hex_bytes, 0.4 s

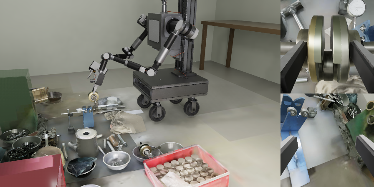R -435 643 2139, -43 58 -70, -85 -52 9, 56. L -360 642 1803, -38 92 -12, -30 1 95, 40. Base. Camera 1007, 0 34 94, 100 0 0

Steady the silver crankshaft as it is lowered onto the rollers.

9B174CA4F9418D95094F589FCE08A37B67F2863FFF800800800
